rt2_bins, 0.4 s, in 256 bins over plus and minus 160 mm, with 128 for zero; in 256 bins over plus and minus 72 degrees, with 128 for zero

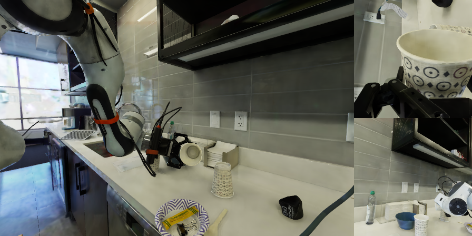R 598 -112 146, 62 -75 -22, -29 4 -96, 75. Camera 118 -462 346, 73 68 -8, 68 -73 0

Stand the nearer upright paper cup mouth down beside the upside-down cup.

0 159 123 126 185 82 97 24
